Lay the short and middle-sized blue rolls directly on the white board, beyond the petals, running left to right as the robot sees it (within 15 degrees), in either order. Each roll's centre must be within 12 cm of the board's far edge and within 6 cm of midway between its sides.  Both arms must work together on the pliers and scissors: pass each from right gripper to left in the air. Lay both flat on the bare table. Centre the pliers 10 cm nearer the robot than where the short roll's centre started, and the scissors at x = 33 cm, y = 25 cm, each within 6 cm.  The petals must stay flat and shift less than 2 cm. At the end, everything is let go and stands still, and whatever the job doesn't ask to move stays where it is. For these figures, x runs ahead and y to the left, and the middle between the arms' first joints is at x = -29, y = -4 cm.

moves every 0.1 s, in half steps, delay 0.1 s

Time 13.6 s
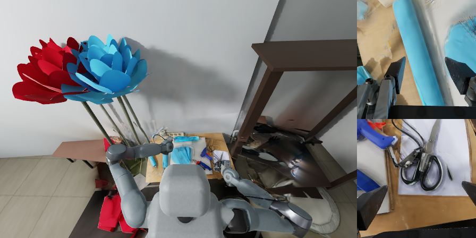C547 R582801387503581558600501495102e638716279 L464793430490588547594524476058e400687355

R506502500500492498500 L461502463498464494500
R504502500500492500500 L459502463498464494500
R506502498498490500500 L459502461498464494500
R508502497498490498500 L459502463498464494500
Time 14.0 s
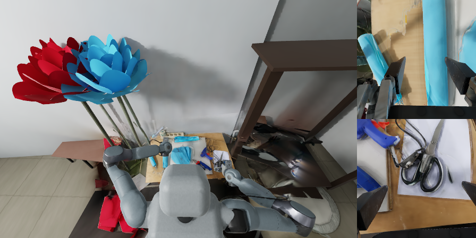C547 R583801388499581559600501500102e639711280 L455793423481589542598520502058e396689353

R506502498500492500500 L459504463498464496500
R506502498500492500500 L451508466500466496500
R508504495498494498500 L454512469500470496500
R504504496 L460512477498476498500
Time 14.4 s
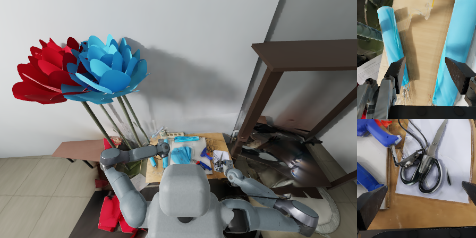C547 R584801388496581559600500506102e640708280 L446794416474590535595517527058e392690350

R502502498498496500500e504480506 L473510484500484500500
Re504478506 L473510490500486500500e496490494
R506500500500496500500 L475512490500488500500e496488496
L478504496502490500500
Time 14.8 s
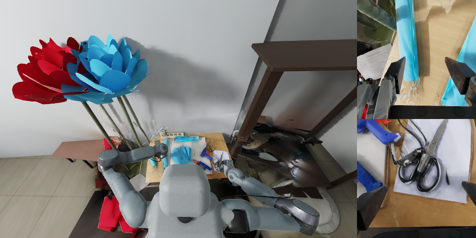C547 R584801388495581558600500508102e641706281 L440796412470590531591517539058e390690348

R504500500 L482504495500492500500
L484504495500494500500
L484504497500494500500
R500500500500496500500 L484506495500492500500
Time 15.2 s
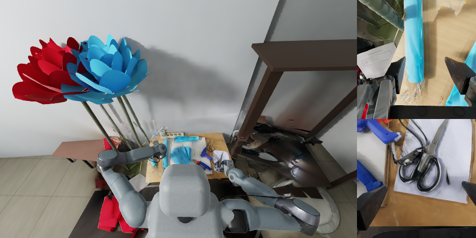C547 R584801387495581558600500509102e641705281 L436797411469590530589516543058e389690347

R502500500 L483508493500492500500
L490506495e500492500
L494504498e502490502
L498498504
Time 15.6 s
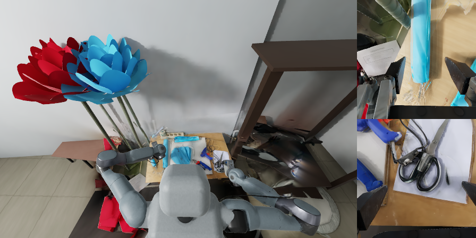C547 R585801387494581558599500510102e641704281 L434798410468590528587517546058e389690346

hold
hold
hold
R499522514 L485520515
R496538526 L474536524
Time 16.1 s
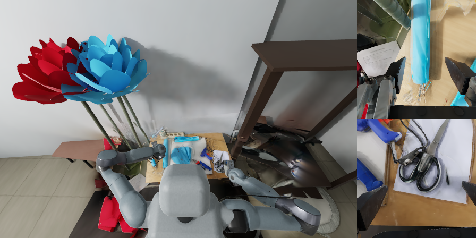C547 R585802388494581558599500511102e641705281 L434798411468590529587516546058e389689347

R493536519 L473534516498500500500
R497528516 L481532510
R497526516 L485530509
R495524514 L486532505
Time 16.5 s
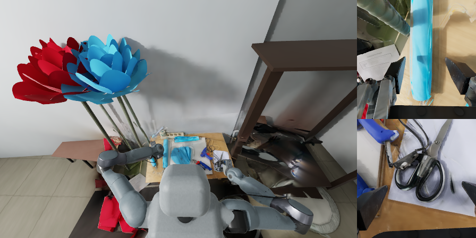C547 R584809393494581558599500511102e639714283 L429805415468590529587516546058e389692347

R497520512e497510514 L490526505
R497516510e499504514 L492520505
R498512506 L494514502
R496510506 L496514502
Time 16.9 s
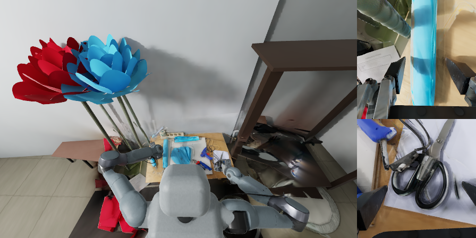C547 R584812394494581558599499511102e638716285 L428809416468590529587516546058e390693347

R495512508 L494516502
R495512510 L494518502
R495514508 L494516502e498518496
R496508504500498502460e501498508 L496510500500502502460e498516496
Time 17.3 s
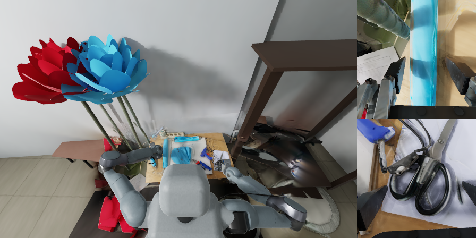C547 R584814396494581558599500510102e637718286 L427811417468590529587516546058e390694347

R496504500500498502460e502492506 L498506498500500500460
R502500500500500500460 L498502498500500500460
R496504496498500500460 L498502498500500500466
R498504496498500500460 L498502498500500500467
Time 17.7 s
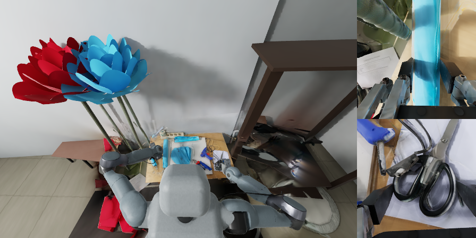C547 R584814397493581558599500511085e637718287 L427812417468590529587516546035e390696347

R496504496498500500460 L500502498500500500467
R496502496
R498502496
R498502498
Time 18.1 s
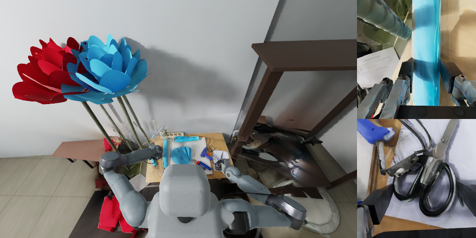C547 R584814397494581558599500511085e637718287 L427812417468590529587516546034e390696347

R498502498
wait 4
R505498484 L504472502
R510496469 L508442503
R517496463 L513418515
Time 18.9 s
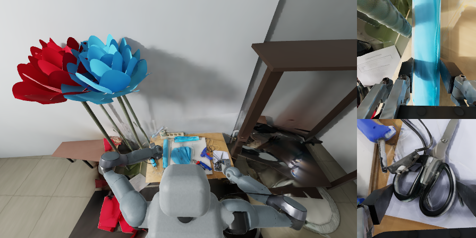C547 R584814394493581558599500511085e638716286 L427808416468590528587517546034e390695347

R514496477 L511442515
R508452493 L528450522502514500490
R504408502 L544442525500524500490
R495392516506492500490 L557452534504530500490
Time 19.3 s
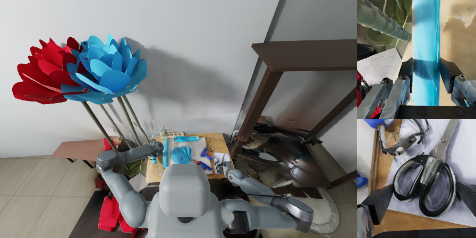C547 R585808389493583555599501511085e640708283 L432797419471591530591517538034e389690347

R484404521508486499490 L557478534504534500490
R487442513506490500490 L535494517502524500490
R479466516506482498490 L536494521502524502490
R467482515504472498490 L550492528502532502490
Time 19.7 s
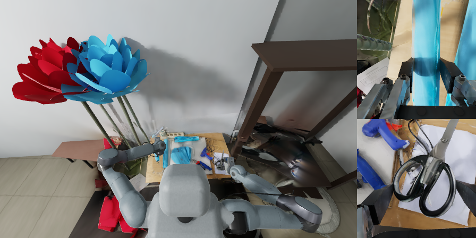C547 R581796390487582556598501522085e641701283 L442795423478590537597517518034e391688349

R461482519504470500490 L561492533502536500490
R465486519504472500490 L555492534502536500490e513506511
R465486519504472500490 L555492534502536502490e513506511
R465488519502472500490 L559496532502536500490
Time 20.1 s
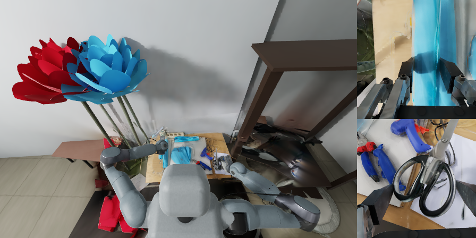C547 R572795391474582551590501544085e641704285 L455795428488590542598517491034e394688351

R465486519502470500490 L559494532502536500490
R465486519504470500490e496506528 L552494530502536502490
R465486519504472500490e496502530 L555492534502536502490
R463486519504472500490 L555492534502536502490e534468523
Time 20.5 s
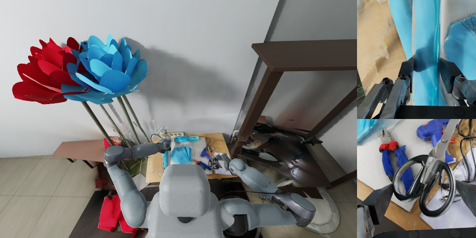C547 R565794393464582545579502561085e640707289 L466795432499590544593517467034e398688354

R463488519504470500490 L553492536502536502490e538460525
R465488519504470500490 L549490536504536502490
R465488519502472500490 L547490537504534502490
R465486519502472500490 L551492534502534502490e548464524
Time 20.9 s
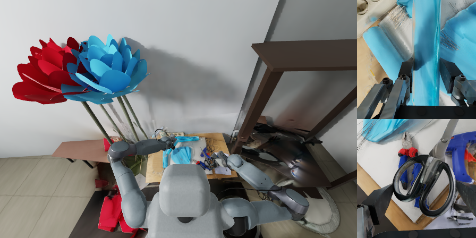C547 R555793394453581534561502579085e638711297 L480795437513590542578518440034e406682359

R465488519504470500490e490498547 L555490536502536502490e558456526
R465488521504470500490e490494551 L547488543504536504490
R465488519504470498490 L545490541504534502490
R463486519504470500490 L549490538504534500490
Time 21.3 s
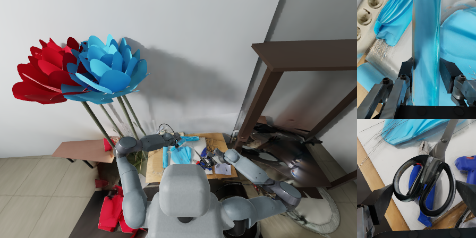C547 R547792396447582524544502590085e636712305 L491795441522590538561518422034e416678363

R463488519504470500490 L551490540502536502490e568476521
R465490519504472500490 L551490542502536502490e572480521
R463488517504472500490 L548486546506534504490
R463490519502470500490 L546488545506534502490
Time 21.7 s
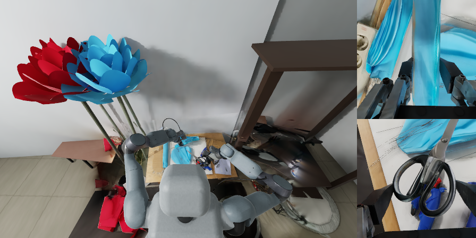C547 R538791397443581512523502597085e631714316 L504795446532590530536518409034e428676367

R463488519502470500490e471492560 L553494538502536500490
R465490521504470500490e470490556 L549494538502534502490
R467490519504470500490 L545510541504530502490e555556512
R465492517502470500490 L543526539504528502490e557578508
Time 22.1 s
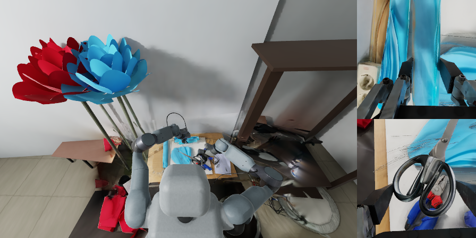C547 R529790399441581499500502600085e625714327 L515795450539590521510518402034e441681370

R483492515504484500490 L524520524502514498490
R491492517504490500490 L508522519
R491494513502488500490 L495530516
R483492513502486500490 L500538506
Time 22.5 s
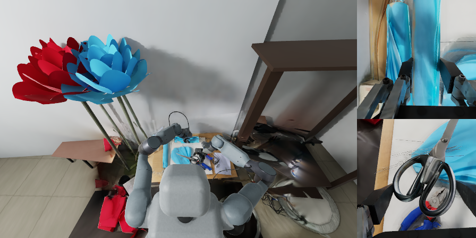C547 R524789400442581491487502599085e620714334 L519802454541590518501519402034e447691371

R489494513504488500490 L500530506
R495496512504492500490 L499520510e498534496
R499496508 L499510510e494528496
R495494508502492500490 L504502506
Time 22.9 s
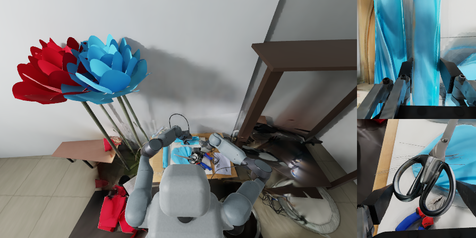C547 R521789401443581487480501598085e616714339 L519809454540590518500519402034e448698371

R491494509502488500490e486484521 L499500508
R489492513504490500490e486480523 L498502506
R493494513504490500490 L500502506
R491494511502490500490 L500502506
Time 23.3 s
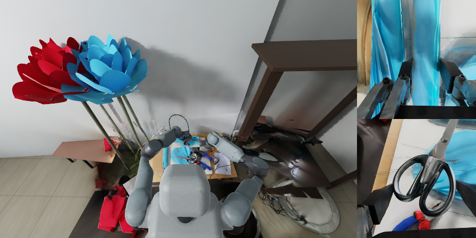C547 R519789401444581483473501596085e613712342 L519810454541590518501519402034e448700371

R491494509502492500490 L500502506e496516498
R497494510 L500500506e496514498
R503496508e498488506
R505496508e500488504
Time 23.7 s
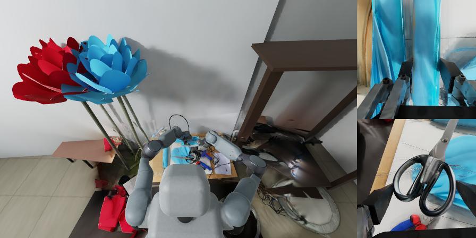C547 R516788401445581480468501595085e611712345 L520811454541589518501520402034e448702370

R505494510
R505494510
R505494508
R505496508
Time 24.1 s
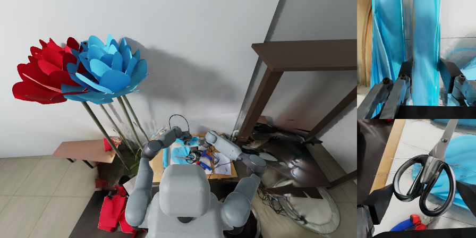C547 R517788402445581480468501595085e611711345 L520811454541589518501520402034e448702370

R502496506
R500498504
hold
hold
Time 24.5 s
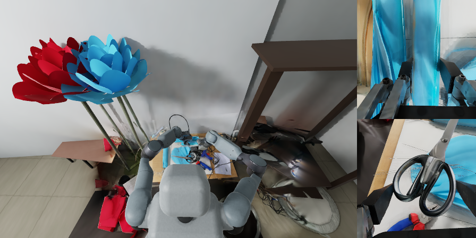C547 R517788402445581481468500595085e611711345 L520811454541589518501520402034e448702370

hold
hold
L500500500500500500514
L500500500500500500512
L500498500500500500509
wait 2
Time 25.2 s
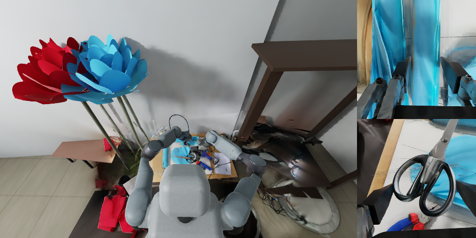C547 R517788402445581481468500595085e611711345 L519811454540590518501520402044e447702370

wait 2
L496486502
L490476501
L484466501
L486460501
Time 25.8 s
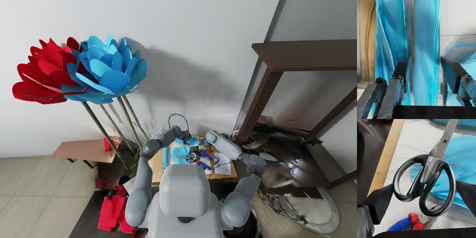C547 R517788402445581481468500595085e611711345 L518808454540590518501520402044e445699370

L475434490
L462412477498504498500e417448492
L465428461496506494506e413464487
L483456441493508490506
